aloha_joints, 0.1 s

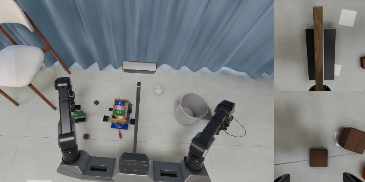R joints -44 162 -100 4 30 58, 225 -639 79, 4 11 -99, -99 12 -3, 65. L joints 24 135 -60 -20 0 98, 270 524 156, -5 23 -97, -98 -21 0, 6. Camera -122 -13 1284, 49 1 -87, 6 -100 2
[0.419, 2.363, -1.045, -0.347, 0.006, 1.702, 0.06, -0.769, 2.831, -1.752, 0.064, 0.518, 1.006, 0.69]

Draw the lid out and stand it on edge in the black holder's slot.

[0.419, 2.363, -1.045, -0.347, 0.006, 1.702, 0.00, -0.756, 2.853, -1.769, 0.062, 0.496, 1.016, 0.69]
